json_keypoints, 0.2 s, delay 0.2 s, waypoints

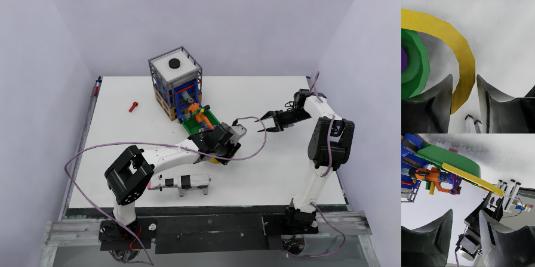R 373 -219 139, 7 76 -64, -89 -24 -39, 36. L 260 -79 100, 37 -56 -74, -76 -64 10, 33. Camera -169 60 981, 52 -3 -86, -3 -100 2
{"right": {"points": [363.7, -311.2, 215.8, 397.5, -212.8, 149.9, 347.7, -226.2, 128.1]}, "left": {"points": [215.3, -11.3, 188.6, 240.0, -95.8, 102.9, 280.4, -62.0, 97.6]}}

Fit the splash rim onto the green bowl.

{"right": {"points": [363.7, -310.9, 216.6, 397.8, -212.5, 150.7, 347.3, -226.3, 128.5]}, "left": {"points": [208.1, -4.9, 201.2, 232.4, -89.1, 115.1, 272.5, -56.2, 110.0]}}
